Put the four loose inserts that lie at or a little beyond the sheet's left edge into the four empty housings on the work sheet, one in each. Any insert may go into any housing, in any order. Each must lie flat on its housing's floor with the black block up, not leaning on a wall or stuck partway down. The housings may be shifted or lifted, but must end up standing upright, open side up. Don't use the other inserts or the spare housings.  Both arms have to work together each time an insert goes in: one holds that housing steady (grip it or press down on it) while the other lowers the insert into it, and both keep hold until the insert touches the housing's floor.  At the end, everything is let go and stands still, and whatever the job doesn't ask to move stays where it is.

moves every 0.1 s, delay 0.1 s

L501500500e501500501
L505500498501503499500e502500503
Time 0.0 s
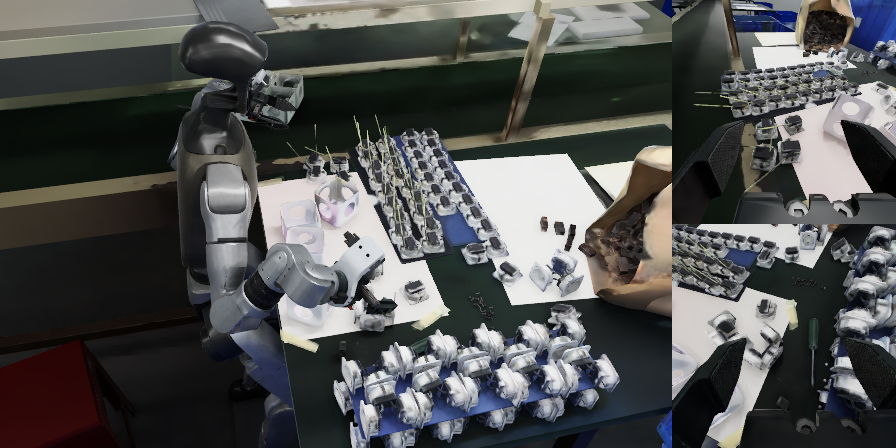C544 R521692413568559544554502416082e462690396 L473694543595526483485491402082e416700514

L511500496502507499500e504500507
L517500493504511498500e507499512
L522500490506515497500e509498516
L526501487507518497500e511498518
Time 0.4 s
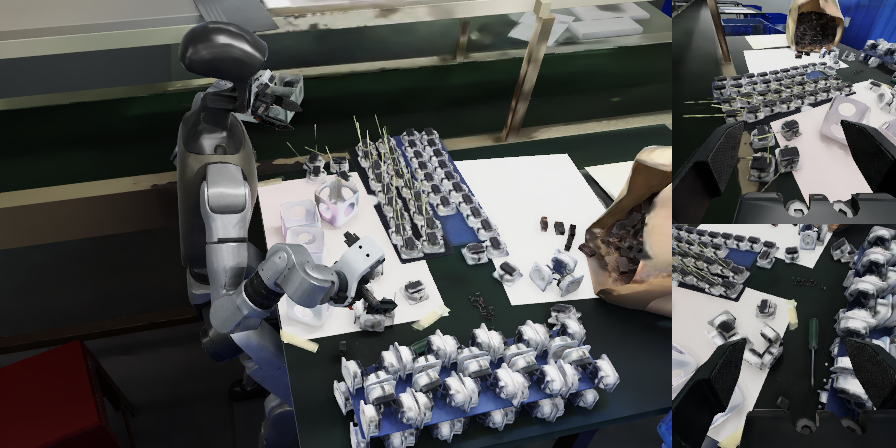C544 R521692413568559544554502416082e462690396 L478694541593524473474494404082e418700518

L529502484508520497500e514496521
L530504481509522498500e516495522
L530507478511524499500e517493523
L529510475513525499500e519491524
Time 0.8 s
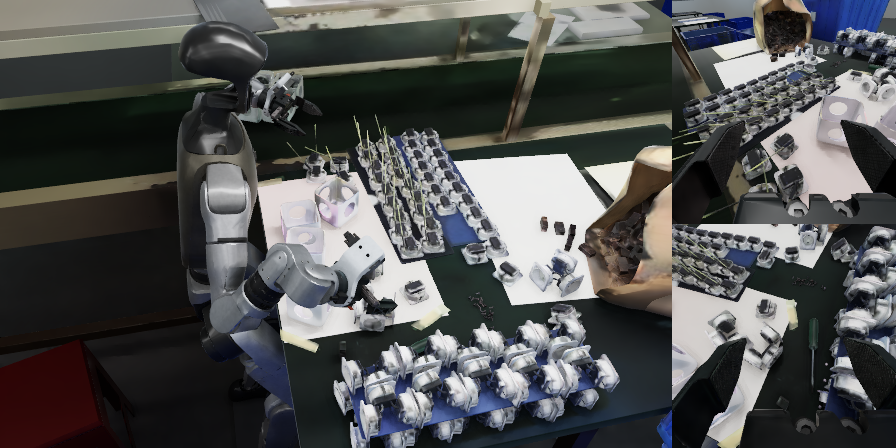C544 R521692413568559544554502416082e462690396 L489695535582527450447507416082e424698526

L526513474514526500500e519489524
L522517475514526501500e520487523
L517520477516525502500e520484523
L512523481517524503500e519482521
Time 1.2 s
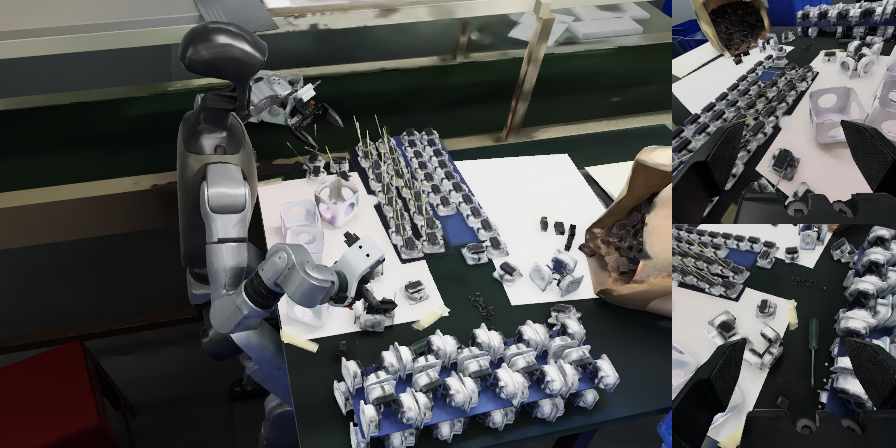C544 R521692413568559544554502416082e462690396 L496700529566538435426517435082e430694534

L507525485518523504500e519480520
L503526492519522505500e519479518
L497528499519520505500e517478516
L492527506519519506500e515477514
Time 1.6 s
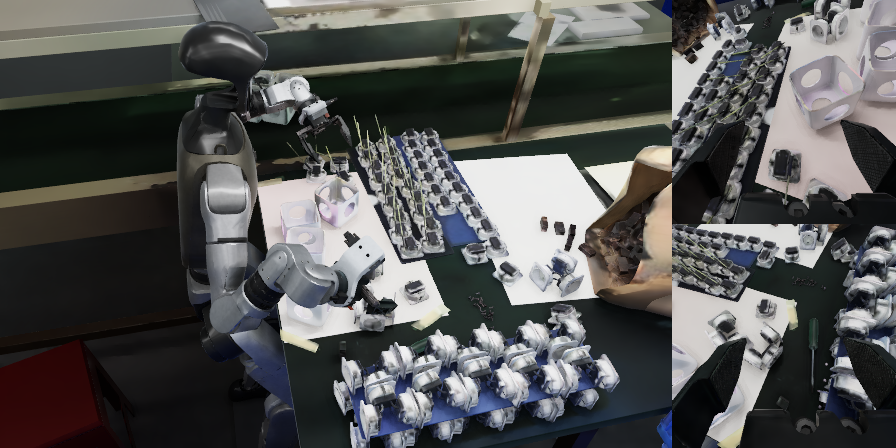C544 R521692413568559544554502416082e462690396 L497710526541560431409522466082e436685541

L489525512518517506500e513477512
L487522518518514506500e511478510
L484519523517512506500e508479508
L483514525516510506500e507480507
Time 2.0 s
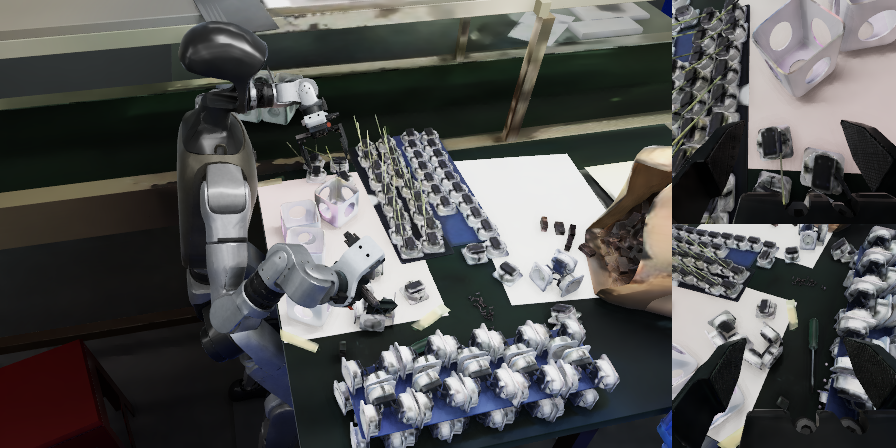C544 R521692413568559544554502416082e462690396 L493717531524575438403519485082e439679544

L485509526515509505500e506481506
L486506525513507504500e504483504
L488503522510505503500e503487503
L492501518508503502500e502490502
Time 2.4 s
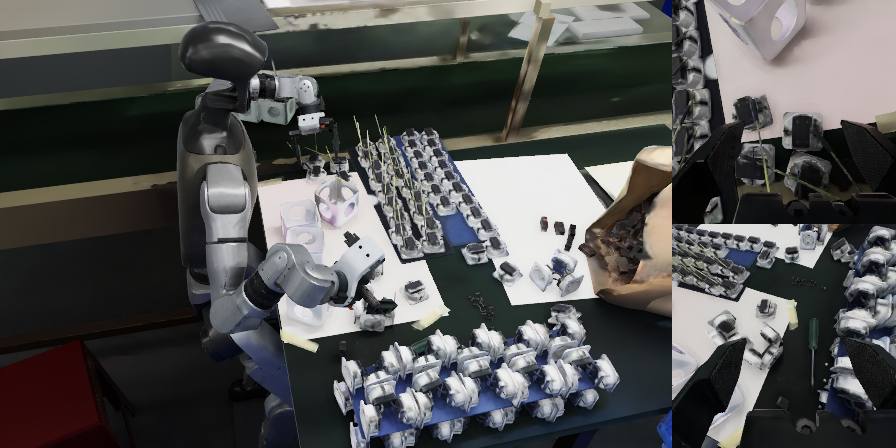C544 R521692413568559544554502416082e462690396 L486721539512585448401512497082e440673546

L497498513505501500500e502493501
L501496509503500499500e502495501
L504495505
L506494504
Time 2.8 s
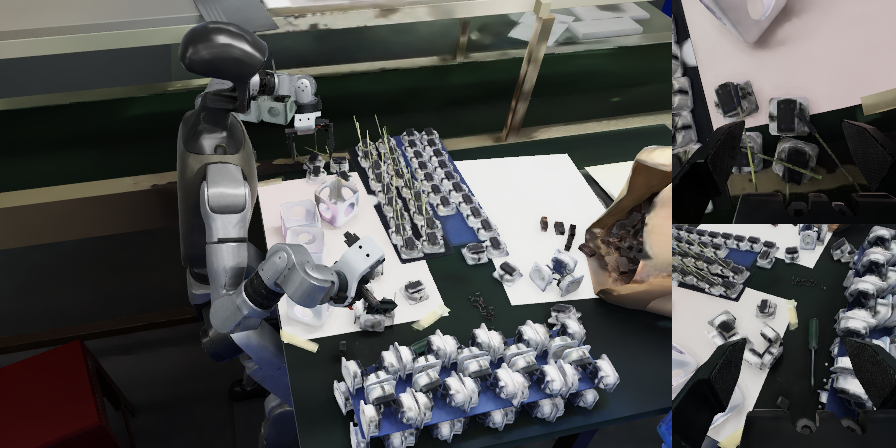C544 R521692413568559544554502416082e462690396 L484722541508587451400509499082e441672546

L506494504
L506493504501499497500
L505495502
L504496501
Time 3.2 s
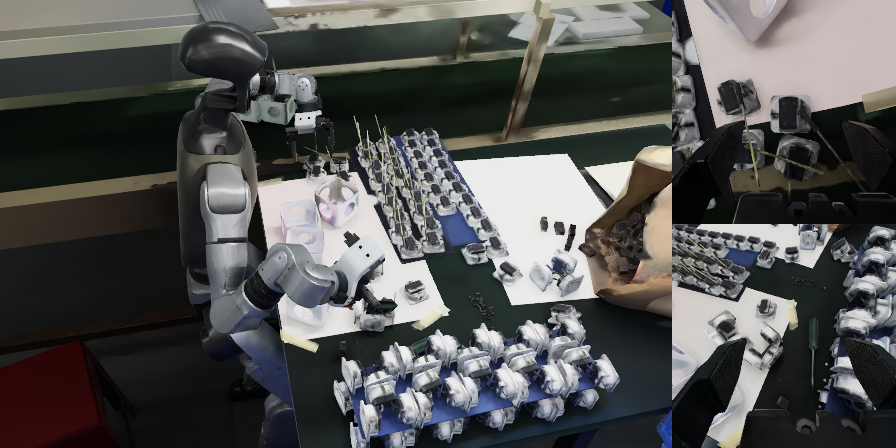C544 R521692413568559544554502416082e462690396 L485721542510587452401511499082e441671547

L503498500
hold
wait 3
R501501502e501501501
R502505508500497501500e502502502
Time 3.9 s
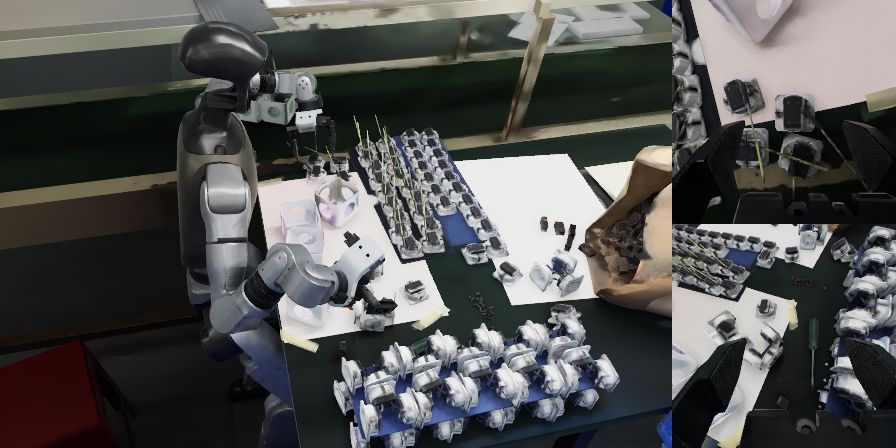C544 R521692413567559545554502416082e463690397 L485720542511587452401512498082e441671547

R504511516501493502500e505505505
R506516527501488502500e507507508
R507521537502484503500e510510511
R506524547502481503500e512511513
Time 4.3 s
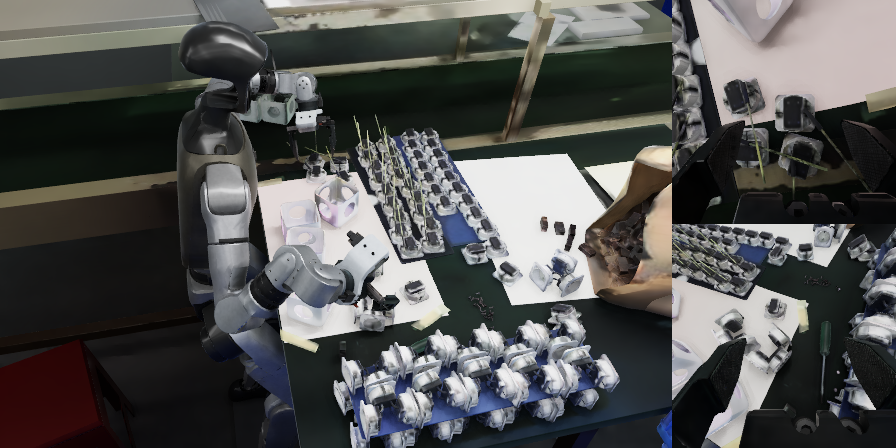C544 R523698422559560554565505424082e465693400 L485720542511587452401512498082e441671547

R504525557503478502500e513511515
R500524566503475501500e514511517
R496521574504471500500e516511520
R490518579504470499500e517510522
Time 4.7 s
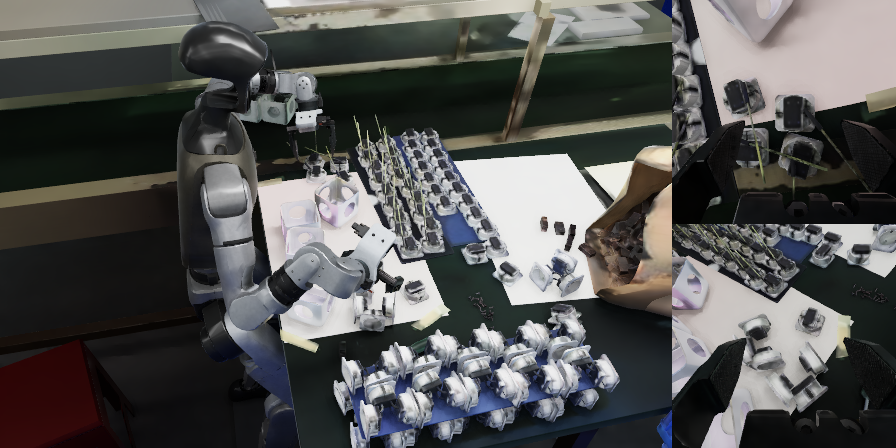C544 R523706444540558571583509446082e470697406 L485720542511587452401512498082e441671547

R484514580504469497500e517509522
R477510580505469496500e516508523
R472506578506469495500e515506523
R468503573506471495500e514505522
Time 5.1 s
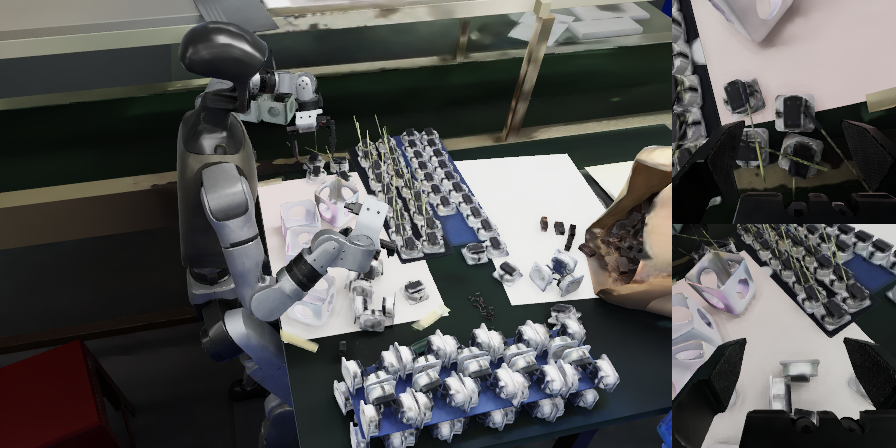C544 R517709467518554582596508474082e474699412 L485720542511587452401512498082e441671547

R465500565506473494500e513503520
R465498556505476495500e511502519
R467497546505480495500e509501516
R473496535504484496500e507501513
